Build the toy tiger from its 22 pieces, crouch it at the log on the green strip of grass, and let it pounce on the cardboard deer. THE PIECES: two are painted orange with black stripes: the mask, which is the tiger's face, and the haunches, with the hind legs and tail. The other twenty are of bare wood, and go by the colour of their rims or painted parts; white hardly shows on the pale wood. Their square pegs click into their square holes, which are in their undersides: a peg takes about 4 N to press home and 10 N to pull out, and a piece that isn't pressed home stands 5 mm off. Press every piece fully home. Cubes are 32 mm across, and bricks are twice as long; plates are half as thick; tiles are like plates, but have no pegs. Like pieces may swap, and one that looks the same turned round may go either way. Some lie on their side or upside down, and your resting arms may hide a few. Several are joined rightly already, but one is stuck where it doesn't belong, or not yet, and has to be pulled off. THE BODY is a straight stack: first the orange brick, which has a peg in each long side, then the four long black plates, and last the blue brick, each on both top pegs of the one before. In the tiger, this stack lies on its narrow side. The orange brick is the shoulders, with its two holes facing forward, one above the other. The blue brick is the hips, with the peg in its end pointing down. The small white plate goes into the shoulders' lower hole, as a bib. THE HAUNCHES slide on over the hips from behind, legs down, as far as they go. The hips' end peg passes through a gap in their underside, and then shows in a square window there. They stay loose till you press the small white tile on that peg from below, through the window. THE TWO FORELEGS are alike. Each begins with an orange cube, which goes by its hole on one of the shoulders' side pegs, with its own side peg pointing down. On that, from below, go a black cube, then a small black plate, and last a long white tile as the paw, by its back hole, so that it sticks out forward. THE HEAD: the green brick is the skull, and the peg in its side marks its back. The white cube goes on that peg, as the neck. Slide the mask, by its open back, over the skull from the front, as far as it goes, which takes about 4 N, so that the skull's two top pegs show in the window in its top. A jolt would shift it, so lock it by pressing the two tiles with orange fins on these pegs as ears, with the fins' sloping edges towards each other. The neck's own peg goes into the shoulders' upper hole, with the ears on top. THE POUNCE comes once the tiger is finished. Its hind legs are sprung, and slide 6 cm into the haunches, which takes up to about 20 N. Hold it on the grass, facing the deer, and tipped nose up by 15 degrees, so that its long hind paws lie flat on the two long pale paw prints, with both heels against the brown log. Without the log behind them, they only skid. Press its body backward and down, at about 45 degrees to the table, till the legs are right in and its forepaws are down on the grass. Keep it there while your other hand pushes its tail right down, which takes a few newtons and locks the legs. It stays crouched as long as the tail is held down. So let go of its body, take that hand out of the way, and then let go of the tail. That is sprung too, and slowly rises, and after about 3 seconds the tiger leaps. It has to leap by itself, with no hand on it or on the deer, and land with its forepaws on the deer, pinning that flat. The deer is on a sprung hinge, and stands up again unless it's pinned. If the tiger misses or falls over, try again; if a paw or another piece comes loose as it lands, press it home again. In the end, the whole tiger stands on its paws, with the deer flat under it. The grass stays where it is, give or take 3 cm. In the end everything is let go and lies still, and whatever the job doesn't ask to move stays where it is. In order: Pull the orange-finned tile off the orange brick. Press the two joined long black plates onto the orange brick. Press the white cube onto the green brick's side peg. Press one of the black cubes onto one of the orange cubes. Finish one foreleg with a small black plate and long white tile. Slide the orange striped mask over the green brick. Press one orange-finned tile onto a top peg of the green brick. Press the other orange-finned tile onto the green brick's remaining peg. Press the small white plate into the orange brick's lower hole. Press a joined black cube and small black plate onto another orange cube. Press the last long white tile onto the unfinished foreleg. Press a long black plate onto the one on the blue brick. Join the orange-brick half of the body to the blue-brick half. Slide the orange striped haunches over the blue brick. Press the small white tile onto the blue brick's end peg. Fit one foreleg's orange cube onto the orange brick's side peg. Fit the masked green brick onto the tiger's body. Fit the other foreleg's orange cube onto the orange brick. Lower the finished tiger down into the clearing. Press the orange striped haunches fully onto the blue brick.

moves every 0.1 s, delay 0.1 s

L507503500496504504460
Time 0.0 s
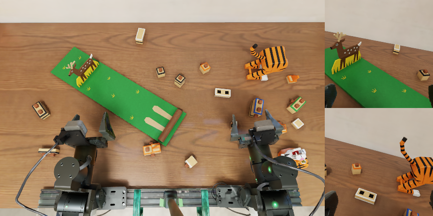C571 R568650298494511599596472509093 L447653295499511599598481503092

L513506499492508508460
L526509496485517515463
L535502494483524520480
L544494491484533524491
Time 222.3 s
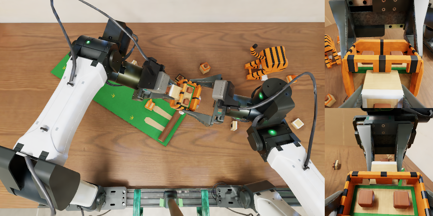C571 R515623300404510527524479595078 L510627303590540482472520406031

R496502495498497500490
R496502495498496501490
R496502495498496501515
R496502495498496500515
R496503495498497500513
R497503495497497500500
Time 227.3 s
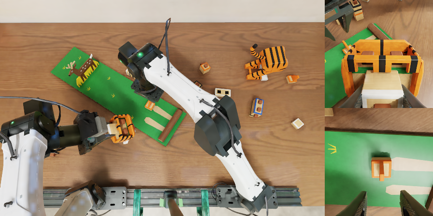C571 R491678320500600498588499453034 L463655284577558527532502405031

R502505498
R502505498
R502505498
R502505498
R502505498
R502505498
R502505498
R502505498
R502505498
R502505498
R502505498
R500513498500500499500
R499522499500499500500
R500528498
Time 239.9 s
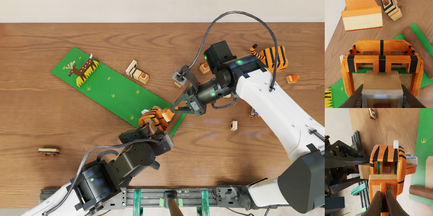C571 R506646298421556475523565573005 L491657286532559574545560434031

L501495502
L501495502
L501495502
R498502500 L501495502
R497503500499498500495 L501496501
R495504499 L501496501
R494506500 L501496501
R493507501 L502496501
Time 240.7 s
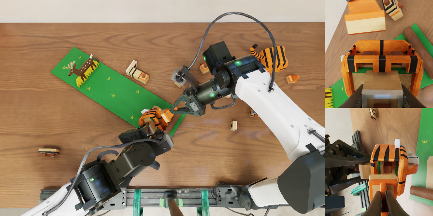C571 R505646297421556475522564574005 L491656286532558575545560434031

R493509502 L502496501
R493510501 L502496501
R494511500497500499495 L502496501
R495511500496500499495 L502496501
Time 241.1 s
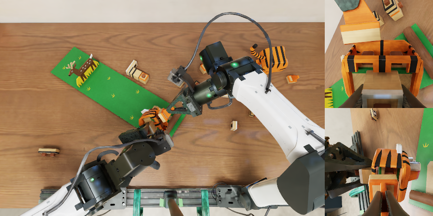C571 R503646298421556475520563575005 L491657286532559575545560434031

R495511500496500498495 L501496501
R495511500496500498495 L503495500501501498490
R495513500496500498495 L504494500501502497490
R496513500496500498495 L505493499501502497490
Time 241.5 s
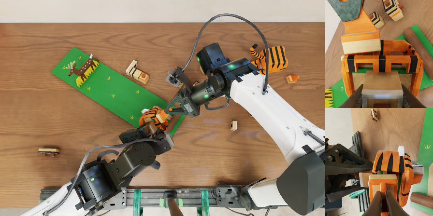C571 R502647297421555475520563575005 L491656287532558575546560434031

R497513500496500498495 L506493498501503497490
R498514500496500497495 L506493498501503497490
R498513499496500497495 L506493498500503497490
R498513499496500497495 L506493498500503497490
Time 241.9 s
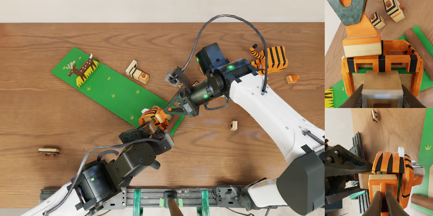C571 R501647297420555475520563575005 L491656287532558575546560435031

R498513499496500497495 L506493498500503497490
R498513499497499497495 L506493498500503497490
R498513499497499497495 L506493498501503497490
R498513500497499497495 L506493498501503497490
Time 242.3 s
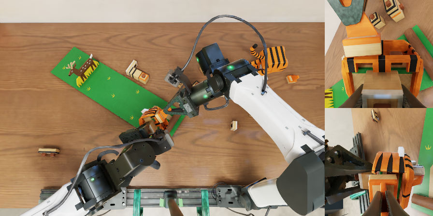C571 R501647297420554475520564574005 L491656287532558575546560435031

R498513499497499497495 L506493498500503497490
R498513500497499497495 L506493498500503497490
R498513500497499497495 L506493498501503497490
R498513499497499497495 L506493498501503497490
R498513499497499497495 L506493498500503497490
R498513499497499497495 L506493498500503497490
R498513500497500497495 L506493498501503497490
R498513500497500497495 L506493498501503497490
R499512499497500497495 L507493498501503497490
R499513499497499496495 L507493498500504497490
R499513499497499496495 L507493498500504497490
R499513499497499496495 L507493498500504497490
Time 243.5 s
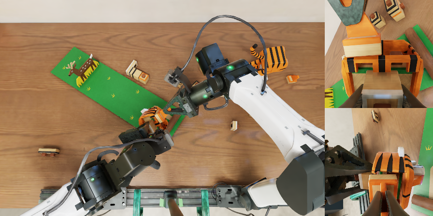C571 R501647297420554475519564574005 L491656287531558575546560435031

R499512500497500496495 L507492498501503497490
R500512500498500496495 L507492498501503497490
R500512499498500496495 L507492498501503497490
R500510500498499495495 L508493497500504496490
R500509501498499493495 L509493496500504495490
R501512506499499492495 L509492496500504495490
R502516511500500493495 L509490497501504495490
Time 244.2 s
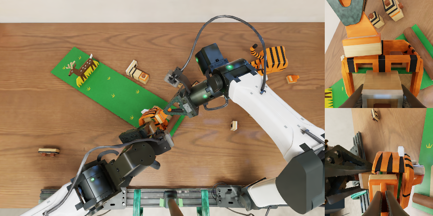C571 R501648297421555473521566572005 L491656286532558575546559434031

R504520514502500492495 L509487497501504495490
R506525517503501491495 L510485497502504494490
R506523516503501491495 L510484498502504494490
R506520515503501491495 L511483498503504493490
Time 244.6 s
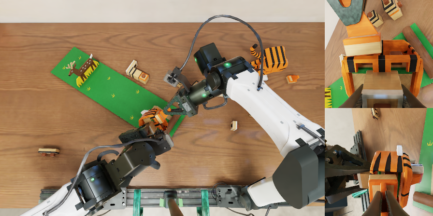C571 R501649298421555472521567572005 L491657286531559574546559434031

R503509519506501494495 L513495492499508495490
R501499523509501497495 L516507486495511497490
R501500521510504497495 L516506486495511497490
R501501517510507498495 L513507487495510499490
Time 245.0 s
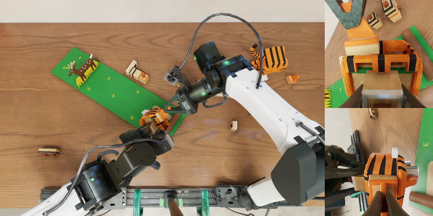C571 R501649299422557473522564573005 L492656286533558574547559434031

R501500513510510499495 L511509486495510499490
R503500511510512497495 L515509485494511498490
R503501508508513496495 L515507486494511498490
R503503505507513495495 L514505488495510497490
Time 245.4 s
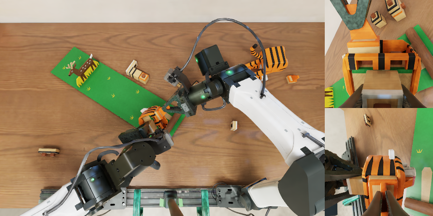C571 R500650300419556482525560576005 L490656287531557576547560435031

R498508494501508495495 L512496493498507496490
R494515485495503496495 L509488499501504495490
R492517482492499496495 L512483500502505494490
R491517479492497497495 L515477501503505491490
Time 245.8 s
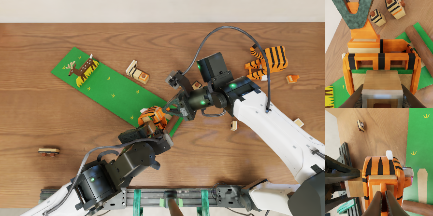C571 R500650299419557490531557576005 L490657287530559575546560435031

R491516486495498496495 L524473497503510488490
R490517492497498495495 L533470491502514486490
R489520489496497495495 L540462489503517483490
R488522486496496495495 L546454487504520480490
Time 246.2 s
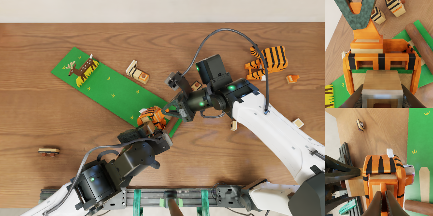C571 R500651299419558490533558574005 L489657287529559575546560435031

R488522485495495495495 L545454487503520480490
R489522485495495495495 L545455486503521480490
R492517490497497496495 L534468490502516485490
R495512494498498496495 L523481493501510490490
R497509497499499497495 L513491495500506494490
R498505501500500498495 L503501498499502498490
R499503502501501498495 L501503498499501499490
R501502502 L499506499499500500490
R501502502 L499505499
R500502502 L499505498
R500502502 L499505498
R501502502 L499505498
R500502502 L500505498
R500502502 L500505498
R500502502 L499505498
R500502502 L499505498
R500502502 L499505498
R500502502 L500505498
R500502502 L500505498
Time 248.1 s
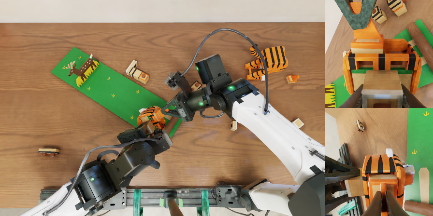C571 R500651299419558491533558575005 L489657287528559576546561435031

R501502502 L500505498
R501501502 L500504499
R501501502 L500504499
R501501502 L500504499
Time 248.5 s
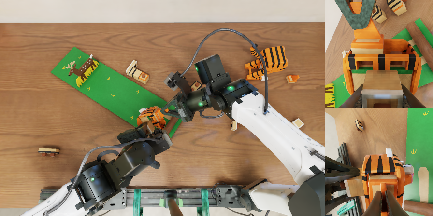C571 R500651299419558491533558575005 L489657287528559576546561435031

R501501502 L500504499
R501500502 L500504499
R501500502 L500504499
R500500502 L500503499
R500500502 L499503499
R500499502 L500502499
R500499502 L500502499
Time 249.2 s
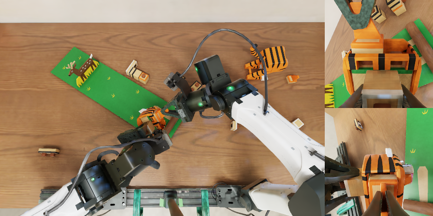C571 R500652299420559491534557575005 L489658287528559575546561435031

R500499502 L500502499
R500499502 L500502499
R500499502 L500502499
R502501501 L500502499
R503503499 L500502499
R505502499 L499502499
R507500499 L499502499
R508499500 L500502499
R508498499 L500502499
R512491499496489502495
R516484500492479503495 L498501500
R510480508499480509495 L495503500
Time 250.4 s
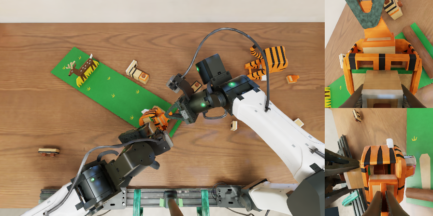C571 R504653295425563481536563569005 L490657286532559574546559434031

R504479514510486514495 L494504500500499504490
R500481509511493513495 L494505500500498504490
R497484506507497511495 L494505500500498504490
R494489505504499509495 L494505500499498504490
